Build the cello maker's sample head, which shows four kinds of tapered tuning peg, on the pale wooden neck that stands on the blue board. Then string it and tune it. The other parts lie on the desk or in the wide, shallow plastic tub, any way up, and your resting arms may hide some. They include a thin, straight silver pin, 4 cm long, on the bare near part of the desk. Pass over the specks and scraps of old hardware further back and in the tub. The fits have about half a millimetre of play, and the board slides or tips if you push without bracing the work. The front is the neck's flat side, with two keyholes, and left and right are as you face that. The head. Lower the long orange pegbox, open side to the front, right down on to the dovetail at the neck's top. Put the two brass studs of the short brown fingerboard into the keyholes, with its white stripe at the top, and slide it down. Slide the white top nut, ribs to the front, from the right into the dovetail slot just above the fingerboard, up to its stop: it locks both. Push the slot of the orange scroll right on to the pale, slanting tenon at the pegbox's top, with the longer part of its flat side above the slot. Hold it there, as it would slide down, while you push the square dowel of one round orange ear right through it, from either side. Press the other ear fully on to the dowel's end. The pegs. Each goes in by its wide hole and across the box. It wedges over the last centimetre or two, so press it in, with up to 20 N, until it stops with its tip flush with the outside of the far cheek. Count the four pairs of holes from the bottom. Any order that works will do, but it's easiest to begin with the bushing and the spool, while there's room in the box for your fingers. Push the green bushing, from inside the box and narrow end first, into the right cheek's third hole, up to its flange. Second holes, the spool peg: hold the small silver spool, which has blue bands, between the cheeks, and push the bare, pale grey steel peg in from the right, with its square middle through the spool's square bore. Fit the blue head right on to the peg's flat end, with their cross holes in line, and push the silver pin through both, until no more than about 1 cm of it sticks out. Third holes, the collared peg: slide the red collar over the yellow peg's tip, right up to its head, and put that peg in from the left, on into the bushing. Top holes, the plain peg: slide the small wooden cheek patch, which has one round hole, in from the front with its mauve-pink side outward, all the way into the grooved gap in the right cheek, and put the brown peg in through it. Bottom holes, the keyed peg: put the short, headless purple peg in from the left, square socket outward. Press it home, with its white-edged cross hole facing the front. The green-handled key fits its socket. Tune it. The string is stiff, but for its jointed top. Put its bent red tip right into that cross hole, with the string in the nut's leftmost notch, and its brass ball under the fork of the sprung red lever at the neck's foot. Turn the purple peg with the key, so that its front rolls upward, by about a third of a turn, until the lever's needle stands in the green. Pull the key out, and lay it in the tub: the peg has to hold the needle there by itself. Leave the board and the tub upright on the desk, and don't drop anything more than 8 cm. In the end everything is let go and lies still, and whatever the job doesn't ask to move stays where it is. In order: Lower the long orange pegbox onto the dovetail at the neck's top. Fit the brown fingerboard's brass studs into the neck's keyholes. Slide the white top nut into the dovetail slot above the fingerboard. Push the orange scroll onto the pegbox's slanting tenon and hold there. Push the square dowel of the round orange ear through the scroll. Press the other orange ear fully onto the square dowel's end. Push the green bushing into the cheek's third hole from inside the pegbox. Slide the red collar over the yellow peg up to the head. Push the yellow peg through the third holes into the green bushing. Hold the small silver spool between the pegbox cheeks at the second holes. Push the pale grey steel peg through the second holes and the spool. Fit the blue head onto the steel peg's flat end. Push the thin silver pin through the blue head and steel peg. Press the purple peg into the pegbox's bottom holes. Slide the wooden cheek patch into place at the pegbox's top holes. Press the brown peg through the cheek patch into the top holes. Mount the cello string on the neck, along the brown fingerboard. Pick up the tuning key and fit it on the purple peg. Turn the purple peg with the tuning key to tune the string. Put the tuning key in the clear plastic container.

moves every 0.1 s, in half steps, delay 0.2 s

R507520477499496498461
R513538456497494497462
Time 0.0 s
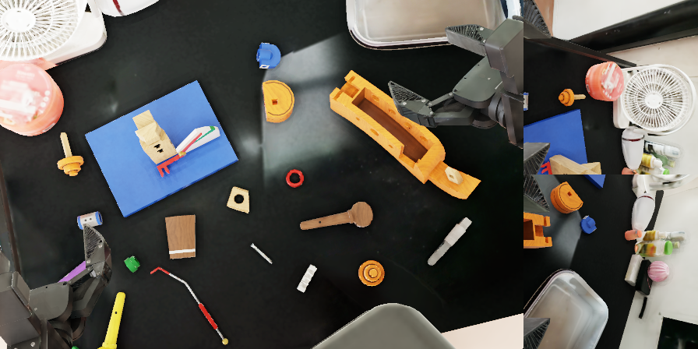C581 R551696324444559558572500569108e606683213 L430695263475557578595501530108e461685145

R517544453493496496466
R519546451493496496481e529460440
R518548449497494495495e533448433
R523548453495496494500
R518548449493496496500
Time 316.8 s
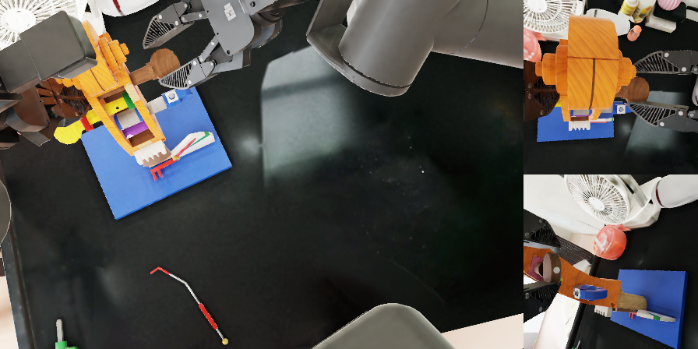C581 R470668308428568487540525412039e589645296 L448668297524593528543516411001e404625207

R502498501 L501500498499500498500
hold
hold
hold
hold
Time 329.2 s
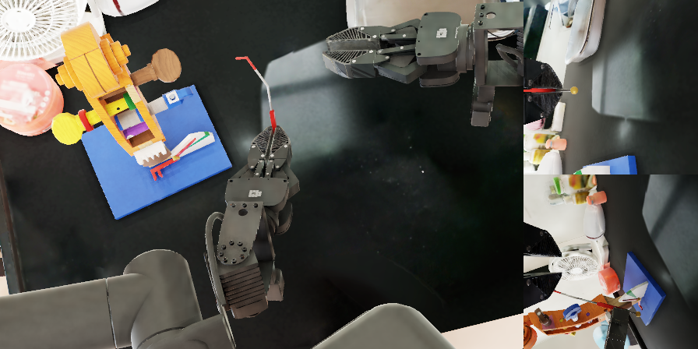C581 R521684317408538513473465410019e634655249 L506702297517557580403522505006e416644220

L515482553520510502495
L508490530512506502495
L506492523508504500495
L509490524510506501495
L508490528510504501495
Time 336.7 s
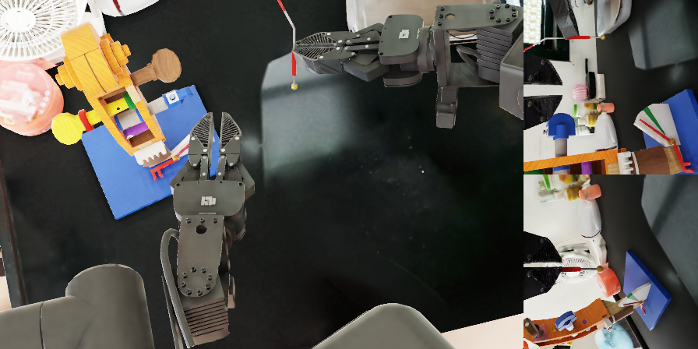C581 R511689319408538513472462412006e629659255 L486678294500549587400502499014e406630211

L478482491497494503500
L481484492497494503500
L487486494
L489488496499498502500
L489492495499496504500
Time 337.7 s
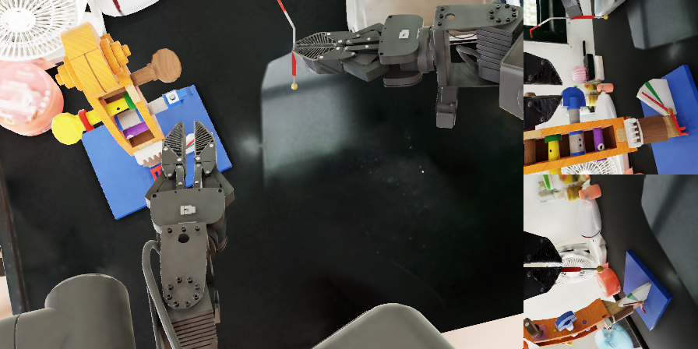C581 R511689319408538513472462412006e629659255 L479674290492553584400497492014e404625208

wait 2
R492508477502502486495
R486516456505506470495
R481514440509506465495
R478512441512506468495
R473512439515508471495
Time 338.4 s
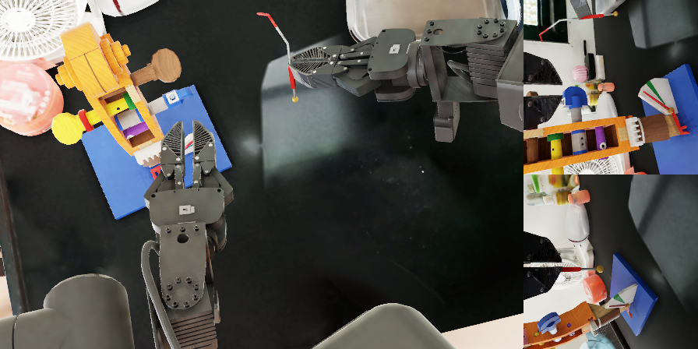C581 R510692313417553519461470413005e628658257 L478673290491553584400497492014e404625208

R469514438518510474495
R462512438522510482495
R457514441525510487495e460544502
R454516444526512496495e460554481
R449516447527514502495
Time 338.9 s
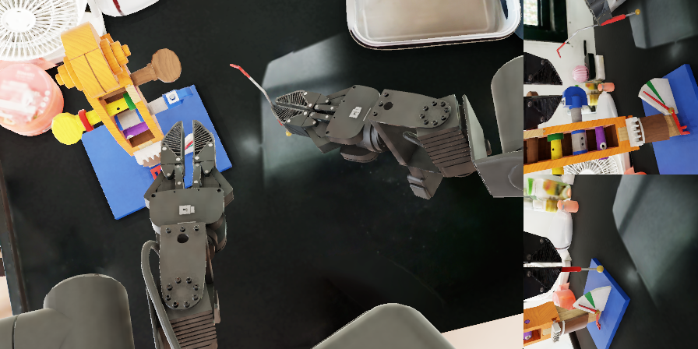C581 R504697300435565539447497415005e622665258 L478673290491553584400497492014e404625208

R447522446524516510495
R442524449521516515495
R444530450516518515495
R439534454516520517495
R436540457511520518495
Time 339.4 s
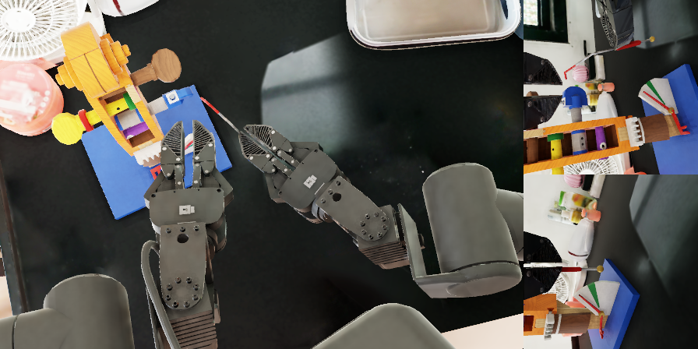C581 R493700294439548563434513426005e613677249 L478673290491553584400497492014e404625208

R431542458509520519495e437542454
R454530471505514512495
R451528475501512509495
R446522484503518511495
R442528476500518513495
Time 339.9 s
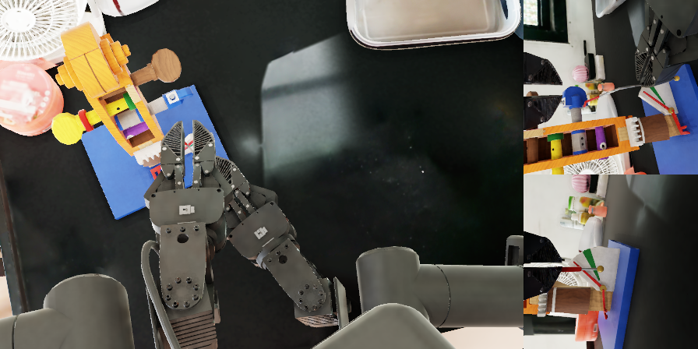C581 R480706287446532578420510440006e600686237 L478673290491553584400497492014e404625208

R451524481500514508495e438516498
R460520486498510506495e447510515
R465510491500508506495
R473510492501506504495
R479510494499506502495e469502518
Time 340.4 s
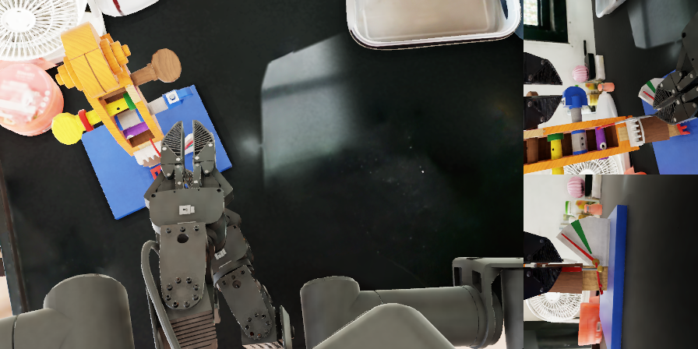C581 R468712283455527585412503452006e585691234 L478673290491553584400497492014e404625208

R484508497e472502529
R480502496501502502495
R485504495501504504495
R487506496
R489506496499504502495e477500522
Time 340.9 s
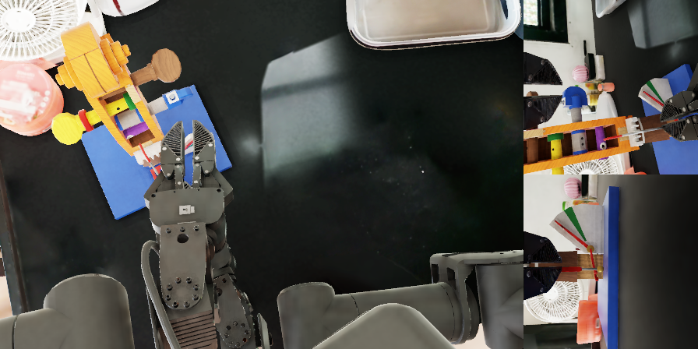C581 R464713282457526587410501456006e579692236 L478673290491553584400497492014e404625208

R490504497e479498529
R490498499
hold
hold
hold
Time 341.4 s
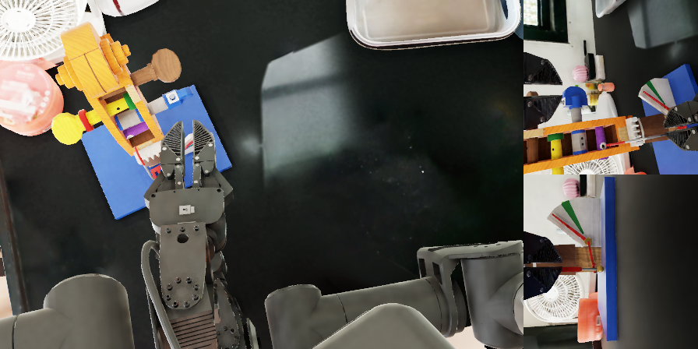C581 R462714281459526587409499458006e576692239 L478673290491553584400497492014e404625208

R497504510
R493504515501500498495
R493502515
R495502511
R495502509e490496524
R495502509e492496527
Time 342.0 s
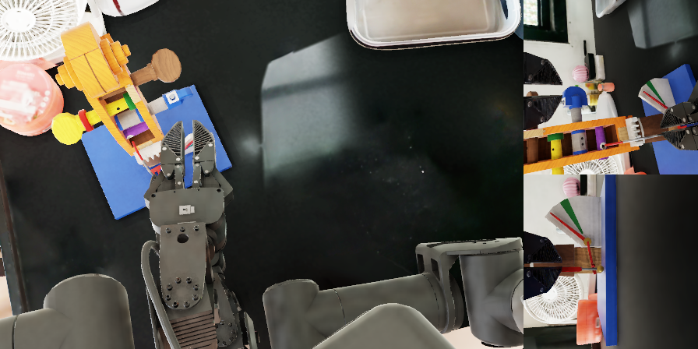C581 R461714283459526588409500458006e575692240 L478673290491553584400497492014e404625208

R495500511
R497500510
R497502510
R498502508
R499502504e496498511
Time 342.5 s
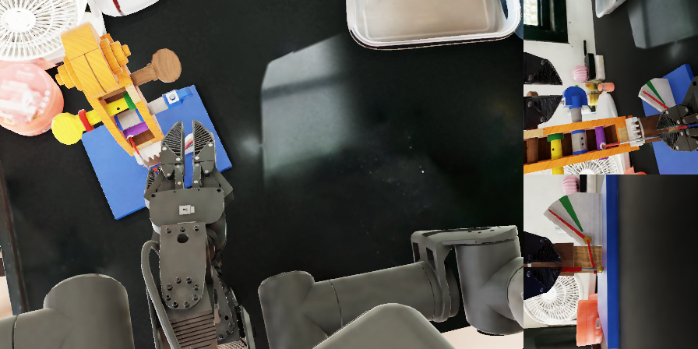C581 R460714285459526587409500457006e573691243 L478673290491553584400497492014e404625208

Re496498511
hold
hold
hold
hold
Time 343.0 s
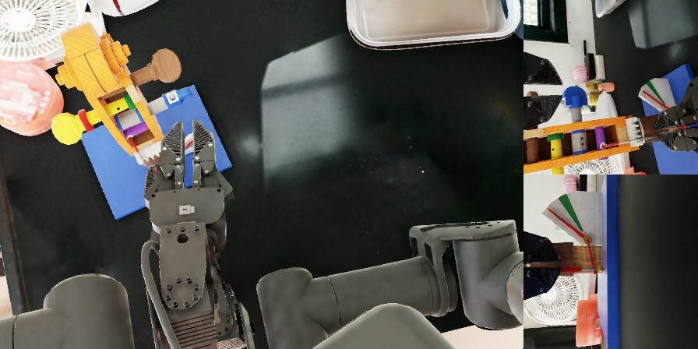C581 R460714285459526587409500458006e573691245 L478673290491553584400497492014e404625208

R498500506
R497500510
R496500511
R496500511
R498500508e493496517
R498500506e495496515
R498500506
R501500504
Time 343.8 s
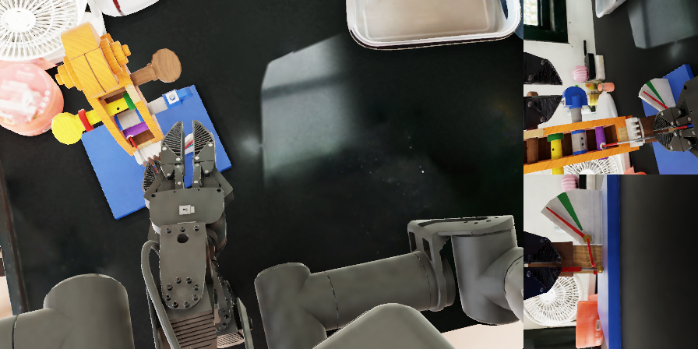C581 R459714287459526587410500457006e572690246 L478673290491553584400497492014e404625208

R501500504
R501502504
R501502504
R501500504
R501500504
R501500504
R501500504
R501500504
hold
R501500502501500498514
R501500502501500498508
R501500502500500500506
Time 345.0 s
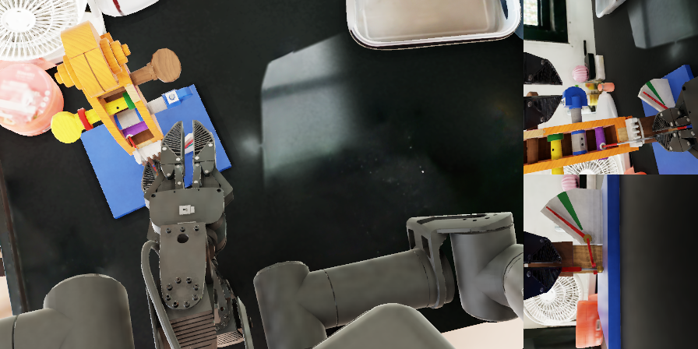C581 R459714287459526587410500457006e572690247 L478673290491553584400497492014e404625208

hold
hold
hold
R507494485 L483514480492498500511
R513490472 L467528458482498497511
R512492462 L461530450480498496509
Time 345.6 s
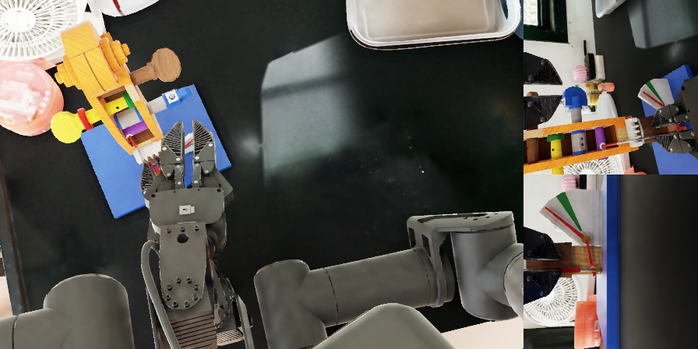C581 R460714288460526588409501458013e573690247 L477675289491555583400497491016e403624205

R513494458 L459528450482498499500
R513492456 L461530450482500499500
R513494458 L462530453484498497500
R506498473 L460530452484498497500e488504429
R502502486 L459534448482498499500
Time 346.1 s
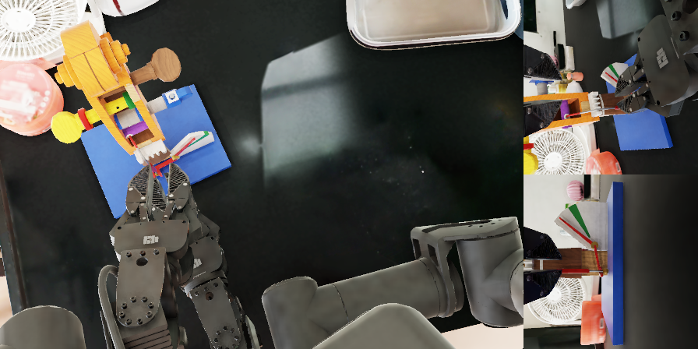C581 R463712281460526588409501458013e575691245 L468682277492568573400498490025e399622192

R498500493 L461530450484498497500
R498500493 L463530451486500498500
R500500494 L459532450486498498500
R499500496 L461532450486498498500
L461532450486498498500
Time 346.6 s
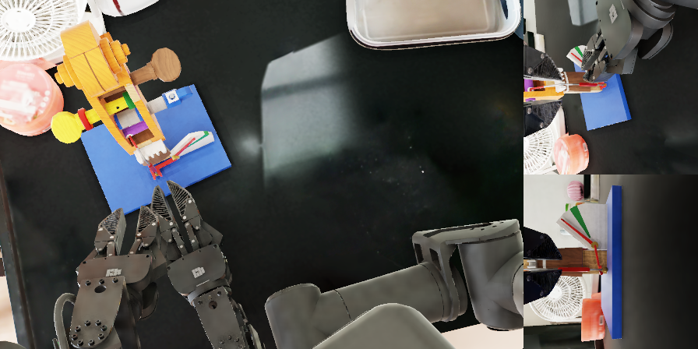C581 R464712278459526587409501457013e575691245 L457691263493578562401499490025e397622173

L459532450486498498500
L458530452486498498500
L458530452488498498500
L456532451488498498500
L458532452488496498500
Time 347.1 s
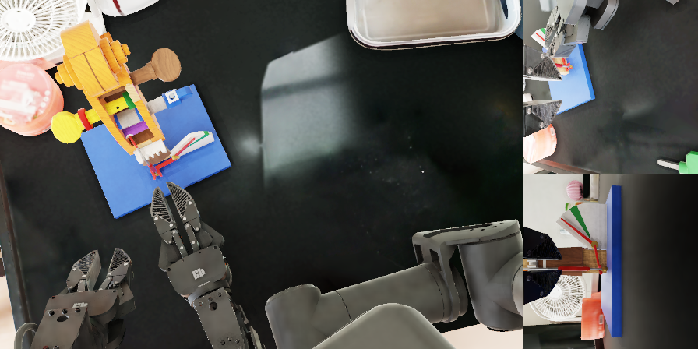C581 R464712278459526587410500457013e576691244 L449698251494585553401499490025e399621158

L458532452490496499500
L457534449490498499500
L458534447490498499500
L459534450490498499500
L459534448490498499500
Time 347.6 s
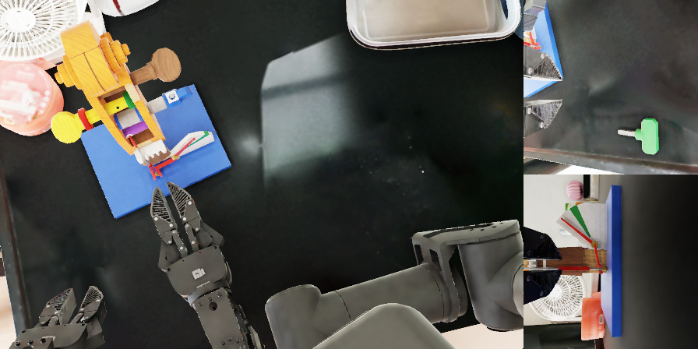C581 R464712278459526587410500457013e575691244 L439706239494589544401499489025e404622145

L462532453492498500500
L476520470494498498500e510486482
L481518473e508484488
L478518475496498501500
L481518473
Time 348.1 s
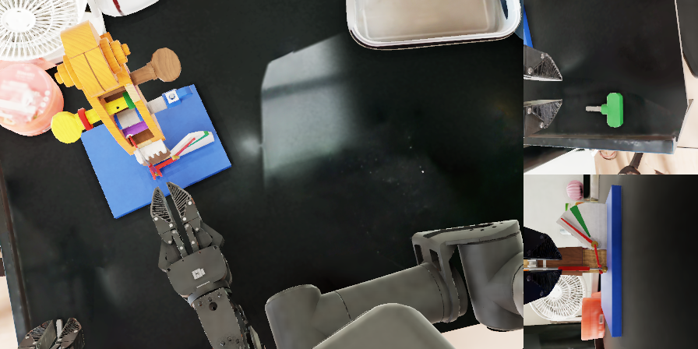C581 R464712278459526587410500457013e575691244 L430712228495592539401500489025e409620135

L484512483
L486510483496500499500
L490510484
L491508489
L491508489
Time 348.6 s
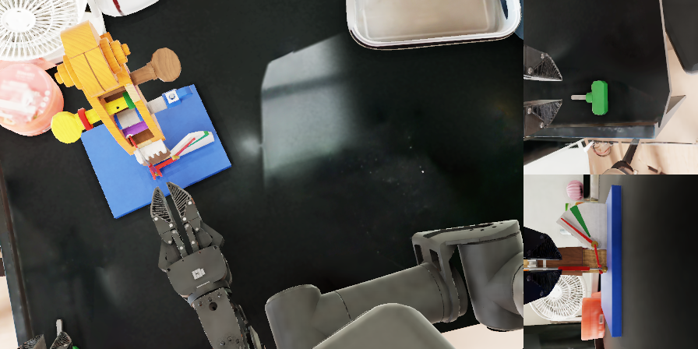C581 R464712278459526587410500457013e575691244 L427715224495593536401499488025e411619133

L491508487
L491508487
L495508490
L497506495
L499504498
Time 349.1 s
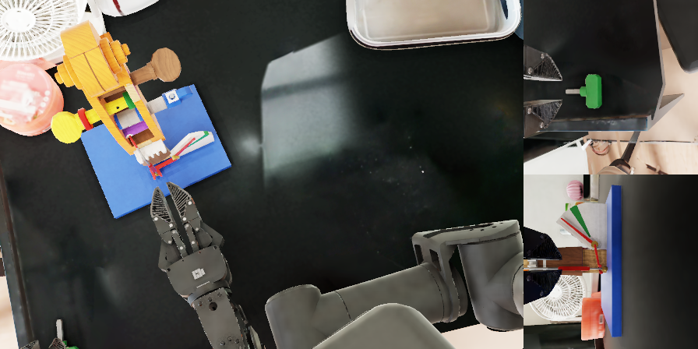C581 R464712278459526587410500457013e575691244 L425717222495593536401499488025e412619131

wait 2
L499526498496498499500
L498546499
L501538498
L503532497497500497500
L499532502
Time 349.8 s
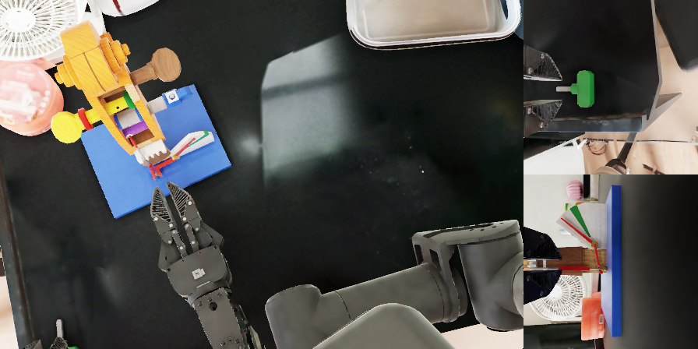C581 R464712278459526587410500457013e575691244 L424722221495594535401499487025e411619133

L499526502
L502520501
L501518504
L499518504
L499510502
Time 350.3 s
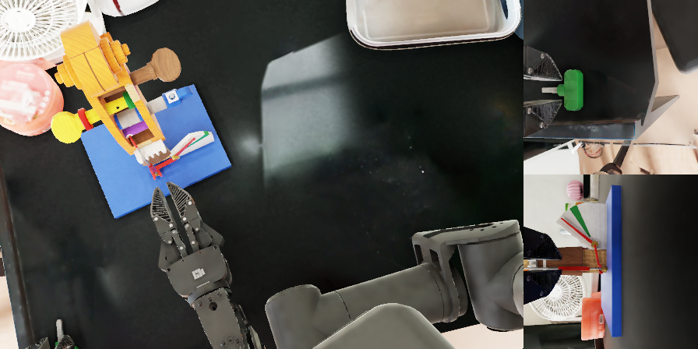C581 R464712278459526587410500457013e575691244 L425728222496594534401500487025e409621137

L499510502
L499512504
L499516504
L499514504
L499508502498498499475
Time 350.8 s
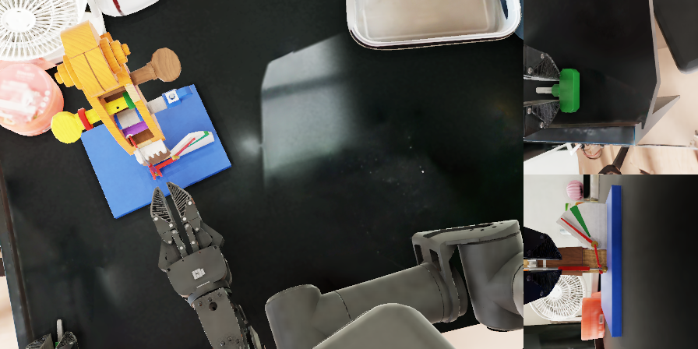C581 R464712278459526587410500457013e575691244 L425731223496594534401500487025e407622139

L498502499499498502475
L498500499499500502483
L500500500500500500486
L500500500500500500486
L502500501500500500486
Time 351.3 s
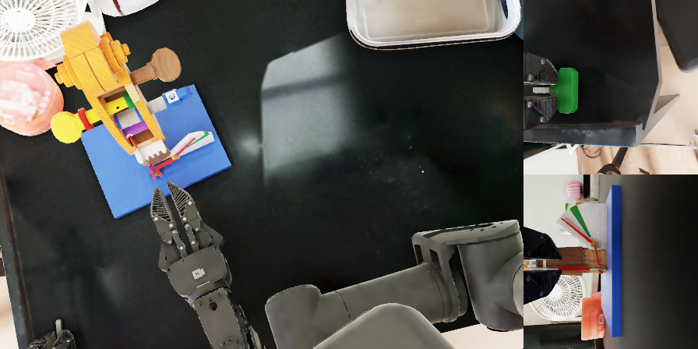C581 R464712278459526587410500457013e576691245 L424732223495594533401500486014e407622140

L502500501
L500500500
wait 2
R519480512493500496500 L501486502
R537460524487500494500 L501472504499500502490
R546444535487502496500 L496462511501500504490
R530462526492502498500 L496474513
R530462526492502498500 L496478520504500507490
R540458527487500494500 L499474525503500511490
R548442535487500494500e522496505 L503468530502502513490
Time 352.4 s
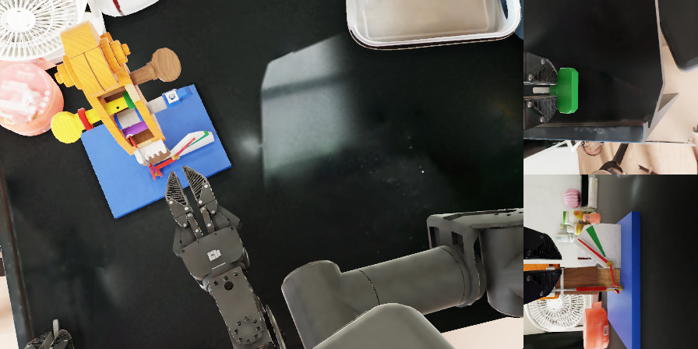C581 R472704282461538584410501457013e581689249 L424727224492594532401497486014e406622141

R530460526492502498500e512502489 L500478521501502509490
R513486512 L502478536502504515490
L501472552502504528490
L511468572503508532490
Re502506480 L511472572502510534490
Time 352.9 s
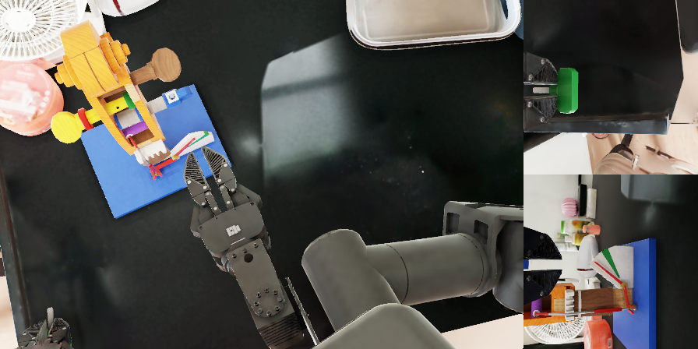C581 R478697287462544581409501458013e584689249 L424721232478592533403481487014e403624150

Re501506475 L511472574504514535490
L510474570502516534490
L512476564503518532490
L510476562503520532490e506528590
L509476559503522530490e510524578
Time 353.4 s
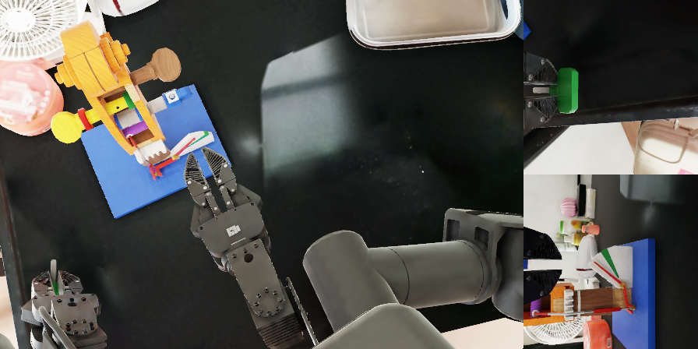C581 R478697287462545581409500458013e584689247 L426714249455581538412452498014e398629176

L513478558504522528490
Re500506479 L511476554506524529490
Re500506479 L510476551506526527490
L509476547509526526490
L509476545509526526490
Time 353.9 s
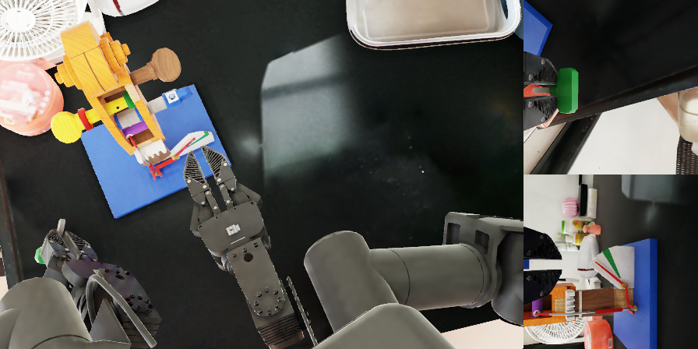C581 R478697287462544581409500458013e584690245 L429708262445566552429431512014e401633194

L511480541509526526490
L509478540511528524490
L510480536509528524490e504490520
L511480533510528522490e504488516
L513478531513530521490
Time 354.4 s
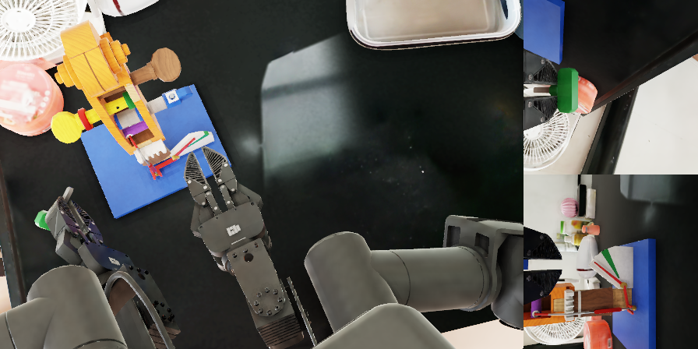C581 R478697287462544581409501458013e584690244 L431704272446549568449417520015e403634201

Re500502487 L511480526513530521490
Re500502485 L511482524513530521490
L510482522515528519490
L511482520515528519490
L511484518515528519490
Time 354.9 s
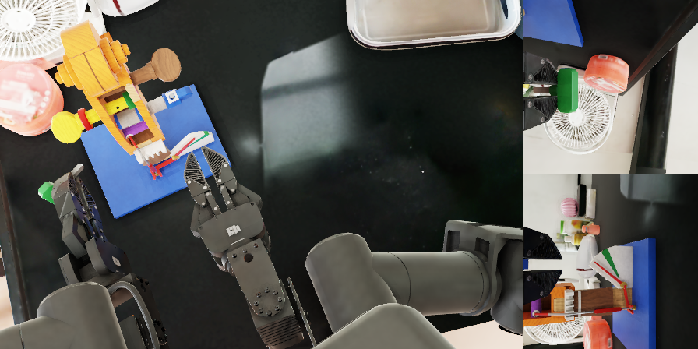C581 R478697287462544581409500458013e584690243 L434698280459531586471406520015e403632202

L509484517516528517490e493486488
L510486516516528517490e495482490
L509488513514524515490
L509492513513520512490
L507492511510514509490
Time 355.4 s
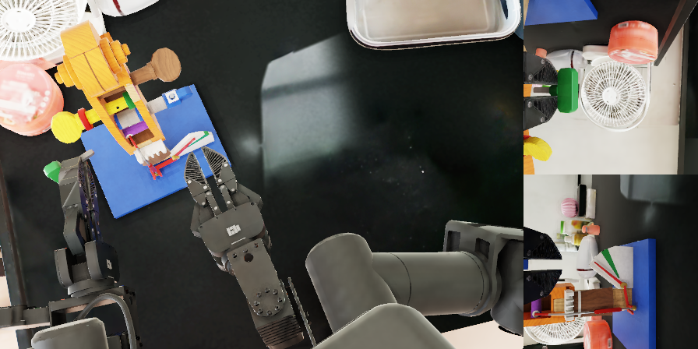C581 R478697287462544581409501458013e584690242 L438694285480512597490401510015e402629201

L508496509505508506490
L510494509505506504490
L509494511505506504490
L508494509505506504490
L510494509505506504490
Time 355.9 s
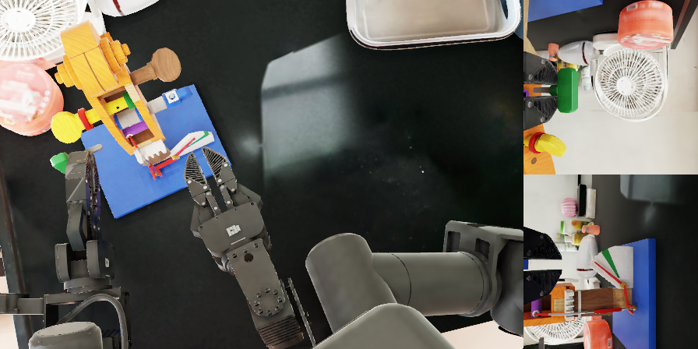C581 R478697287462544581409500458013e584690242 L441693287490504599497400504015e402627203

L506494508504504501490
L503496505
L499496502
L499496502
L499496502
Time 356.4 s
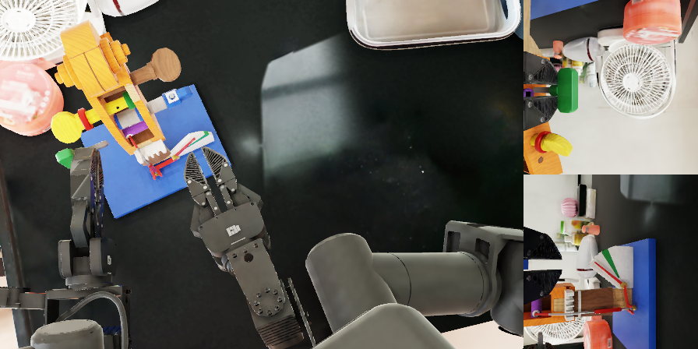C581 R478697287462544581409500458013e584690242 L442692288493502600499400502015e403627205

L499496502
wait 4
L506496502502498501490
L509494505503496503490
L515494505
L512498502
L506500500
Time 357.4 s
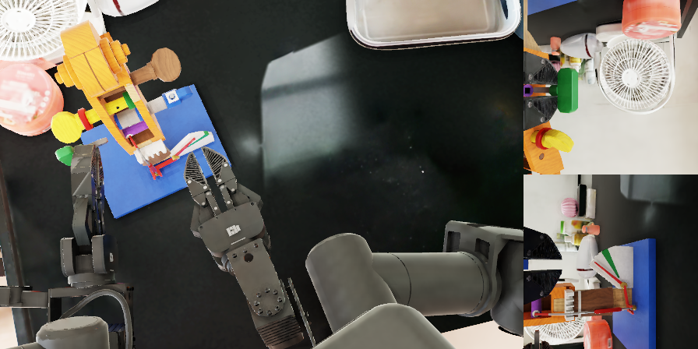C581 R478697287462544581409500458013e584690242 L443691289491500600500400500015e403628205

hold
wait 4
L504500501
L508500500
L512500502500498500490
L511502504
